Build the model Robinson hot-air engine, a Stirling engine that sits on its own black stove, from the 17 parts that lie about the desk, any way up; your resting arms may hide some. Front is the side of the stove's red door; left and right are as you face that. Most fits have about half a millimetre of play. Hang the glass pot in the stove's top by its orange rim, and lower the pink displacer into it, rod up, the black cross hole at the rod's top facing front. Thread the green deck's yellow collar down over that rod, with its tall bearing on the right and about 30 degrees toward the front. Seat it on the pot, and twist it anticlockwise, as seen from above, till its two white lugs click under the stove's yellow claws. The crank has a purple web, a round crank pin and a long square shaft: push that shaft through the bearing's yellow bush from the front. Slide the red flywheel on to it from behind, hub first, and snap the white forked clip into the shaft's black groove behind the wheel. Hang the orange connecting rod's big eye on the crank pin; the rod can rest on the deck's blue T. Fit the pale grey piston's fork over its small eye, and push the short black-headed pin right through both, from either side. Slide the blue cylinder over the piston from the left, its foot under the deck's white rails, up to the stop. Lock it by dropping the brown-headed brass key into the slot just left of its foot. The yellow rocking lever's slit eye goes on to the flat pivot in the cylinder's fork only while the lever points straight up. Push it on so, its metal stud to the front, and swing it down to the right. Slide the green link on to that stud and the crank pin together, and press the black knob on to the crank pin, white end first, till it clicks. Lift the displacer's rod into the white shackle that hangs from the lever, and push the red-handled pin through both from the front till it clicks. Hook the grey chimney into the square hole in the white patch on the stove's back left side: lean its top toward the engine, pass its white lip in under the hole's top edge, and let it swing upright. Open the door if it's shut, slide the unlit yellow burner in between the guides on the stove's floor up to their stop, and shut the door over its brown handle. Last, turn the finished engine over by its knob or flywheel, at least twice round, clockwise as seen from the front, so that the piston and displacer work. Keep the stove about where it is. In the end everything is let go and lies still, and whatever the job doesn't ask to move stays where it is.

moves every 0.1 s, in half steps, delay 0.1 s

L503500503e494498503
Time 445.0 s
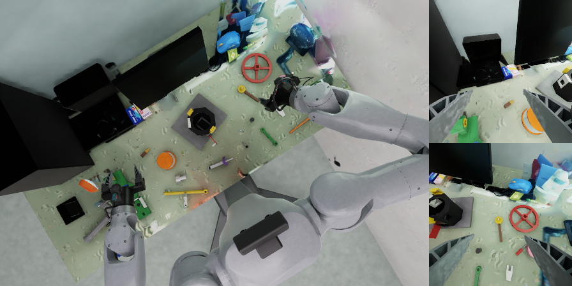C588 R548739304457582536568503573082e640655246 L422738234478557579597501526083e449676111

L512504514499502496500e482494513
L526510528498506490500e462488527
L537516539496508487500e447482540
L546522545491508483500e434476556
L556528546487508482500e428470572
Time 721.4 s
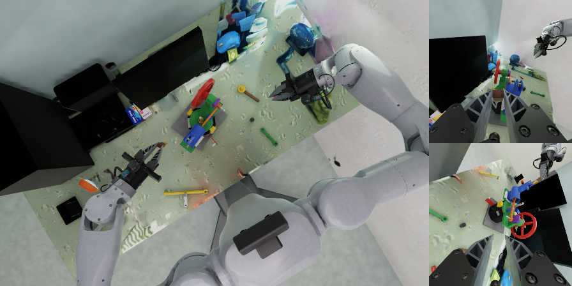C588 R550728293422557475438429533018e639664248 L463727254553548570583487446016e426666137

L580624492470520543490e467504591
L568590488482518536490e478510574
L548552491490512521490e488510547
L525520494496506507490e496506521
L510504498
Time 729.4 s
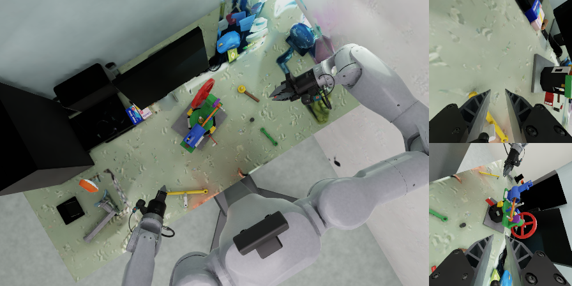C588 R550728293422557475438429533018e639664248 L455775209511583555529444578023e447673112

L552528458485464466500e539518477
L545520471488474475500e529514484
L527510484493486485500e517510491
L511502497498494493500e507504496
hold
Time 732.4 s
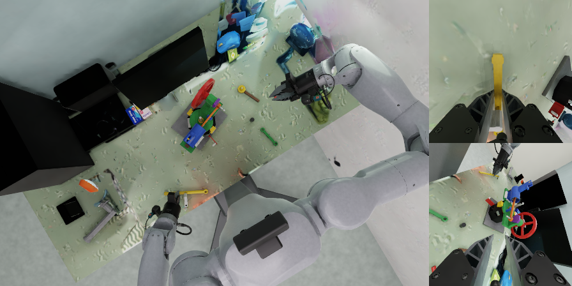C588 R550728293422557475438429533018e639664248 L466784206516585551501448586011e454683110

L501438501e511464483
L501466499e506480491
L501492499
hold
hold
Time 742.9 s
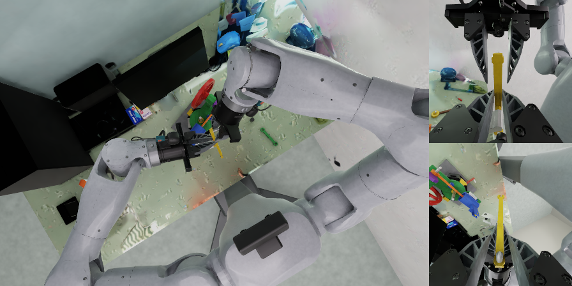C588 R501682257469582453527460412027e587604253 L505687255596517521526460412011e419664169

R497508494501500499500
R498508493
R498506493
R500502497
hold
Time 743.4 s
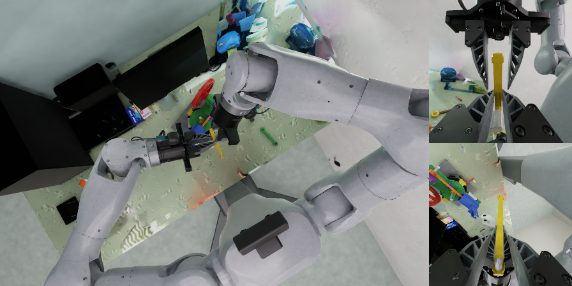C588 R501683256469583453526460412027e587604253 L505687255596517521526460412011e419664169

hold
hold
R500502500500500500473
R499500499500500500473
R499500499500500500487
R500500500500500500491
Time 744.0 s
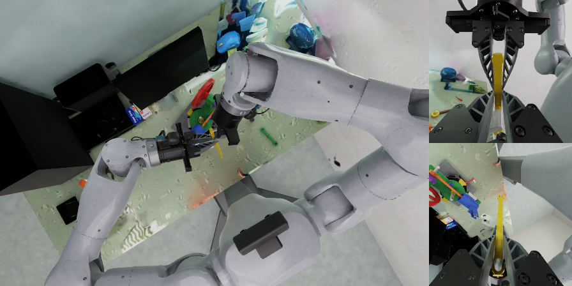C588 R501683256469583453526460412010e587604253 L505687255596517521526460412011e419664169

R500500500500500500491
R500500500500500500491
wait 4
L500500500500500500514
L500500500500500500512
L500500500500500500509
hold
hold
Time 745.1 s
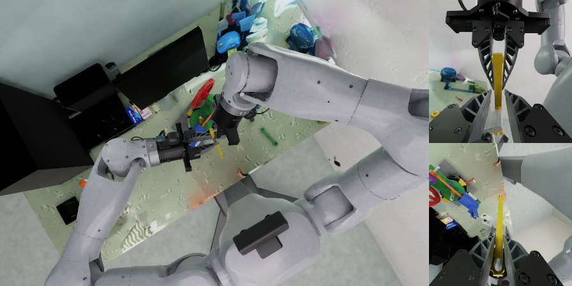C588 R501683256469583453526460412010e587604253 L505687255596517521526460412021e419663168

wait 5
L482496496e500496489
L445490488e501490473
L431490488e501488467
L458494498e501494482
L489500500
hold
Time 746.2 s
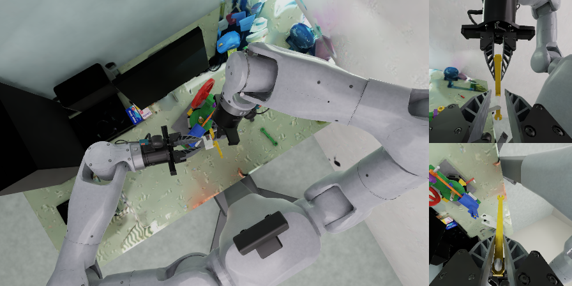C588 R501683256469583453526460412010e587604253 L495685253596517521526460412021e419662163

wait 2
L490510502503496503500e500502492
L462536502507488510500e502508469
L424570498513478521500e506514442
L388598489515470531500e513516418
L365614470513468538500e523514402
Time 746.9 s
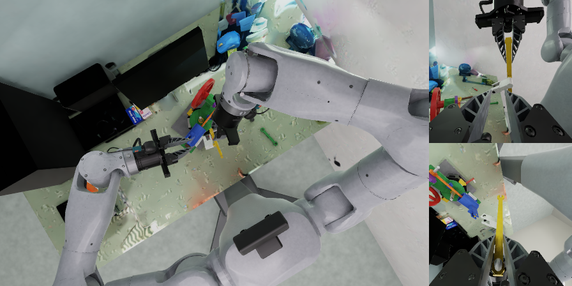C588 R501683256469583453526460412010e587604253 L481699252589529535543473414021e421664154

L358620448511468541500e530508398
L359616430506472542500e537500402
L376602421501478540500e538492415
L403576428498484531500e534490436
L443546450496490518500e522492460
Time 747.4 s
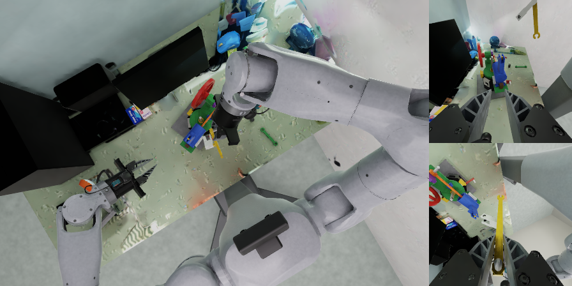C588 R501683256469583453526460412010e587604253 L449726236564555553564499424021e428665134

L478518479497494506500e510496484
L497504494
hold
hold
hold
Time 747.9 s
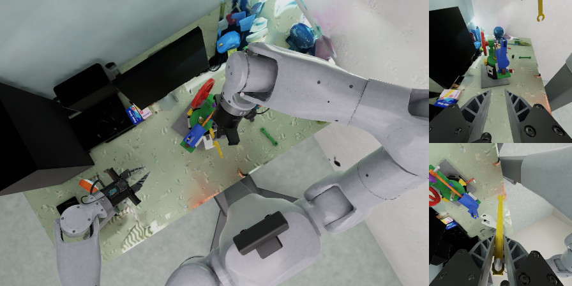C588 R501683256469583453526460412010e587604253 L446728233561557554567499425021e430664129

hold
R497500500e499500501
R490500499500502503491e499500501
R480502500503502506491e497502503
R473504499504502507491e496502504
R463502498504504510491e494502506
R458502498506506511491e492502506
R450502497507506513491e492502506
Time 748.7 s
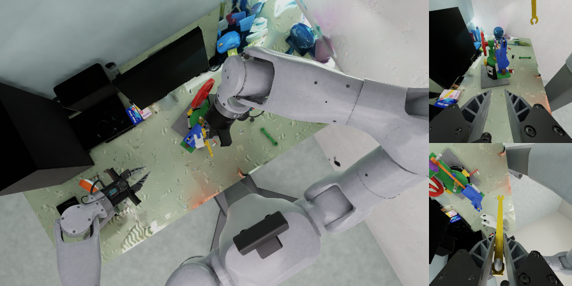C588 R492683256461582459525467409010e586604254 L446728233561557554567500425021e430664129

R446502495509508514491e490504507
R442500497509510514491e489504509
R441496495507512515491e489504509
R439496497507516515491e487504510
R441496498509518514491e487506510
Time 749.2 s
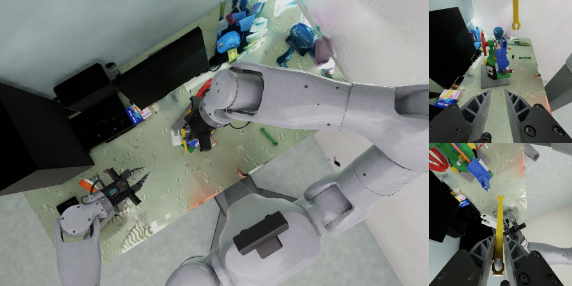C588 R477682257445578471518478404010e583605256 L446728233561557554567500425021e430664129

R443494498507518513491e486506512
R448492497506520511491e486506512
R453494499504524510491e486506512
R460496501503524508491e486506512
R469500500503526506491e486506512
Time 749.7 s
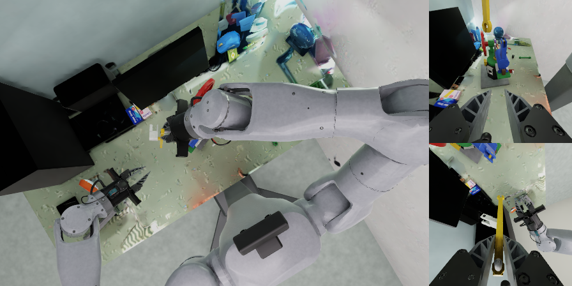C588 R464680258432573490498485401010e580607258 L446728233561557554567500425021e430664129

R479502502503528503491e486506512
R487506502501528499491e486508512
R496508501501526496491e485508510
R504512499501526493491e486508509
R513514498500526492491e487508510
